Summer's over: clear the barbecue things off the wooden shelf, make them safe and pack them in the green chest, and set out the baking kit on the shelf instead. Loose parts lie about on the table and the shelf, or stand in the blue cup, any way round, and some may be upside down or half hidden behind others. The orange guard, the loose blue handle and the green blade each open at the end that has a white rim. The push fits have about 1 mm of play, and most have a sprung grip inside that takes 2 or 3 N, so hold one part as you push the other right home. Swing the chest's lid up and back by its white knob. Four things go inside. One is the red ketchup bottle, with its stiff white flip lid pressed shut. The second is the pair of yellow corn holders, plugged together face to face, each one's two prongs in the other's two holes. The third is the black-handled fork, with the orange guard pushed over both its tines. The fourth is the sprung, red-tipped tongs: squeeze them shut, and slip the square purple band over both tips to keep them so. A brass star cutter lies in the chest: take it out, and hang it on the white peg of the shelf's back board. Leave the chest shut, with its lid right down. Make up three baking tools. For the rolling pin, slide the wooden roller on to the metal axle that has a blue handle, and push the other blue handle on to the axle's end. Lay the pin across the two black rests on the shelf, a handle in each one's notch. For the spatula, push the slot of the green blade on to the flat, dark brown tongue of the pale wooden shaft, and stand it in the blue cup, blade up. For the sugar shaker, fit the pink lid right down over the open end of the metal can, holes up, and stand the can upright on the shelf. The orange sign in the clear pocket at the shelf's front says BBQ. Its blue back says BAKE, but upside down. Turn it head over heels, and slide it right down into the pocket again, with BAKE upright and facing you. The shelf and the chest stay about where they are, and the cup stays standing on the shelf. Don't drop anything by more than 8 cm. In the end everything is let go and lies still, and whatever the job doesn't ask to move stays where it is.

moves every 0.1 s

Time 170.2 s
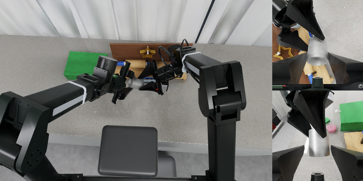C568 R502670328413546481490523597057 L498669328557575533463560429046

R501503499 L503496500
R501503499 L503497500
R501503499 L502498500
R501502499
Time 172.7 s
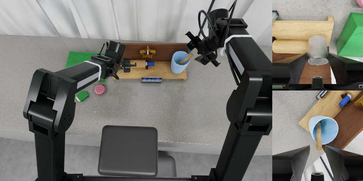C568 R559661356485595528432469567033 L479681357504586551400503502046

R502497507503499499500 L494520497498499503514
R502497506503500499500 L494520496497499502510
R502497506 L493517493496499502506
R502497506 L497505498
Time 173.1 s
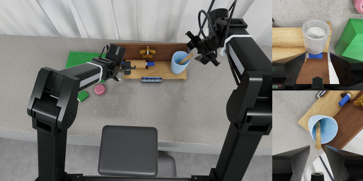C568 R559661357485595529432469566033 L478687356502587549400502502055

R502498504 L498503498
R501498503 L498503498
R501498502 L498503499
L499502499
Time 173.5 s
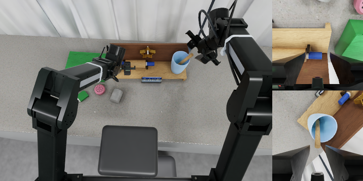C568 R560660358485594530432468566033 L477687356502587549400502502055

L499501499
hold
hold
hold
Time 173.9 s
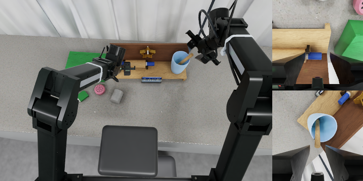C568 R560660358485594530432468566033 L477687356502587549400501501055

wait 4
L500497498
L500493497
L499484489500499500500
L498476483501498500500
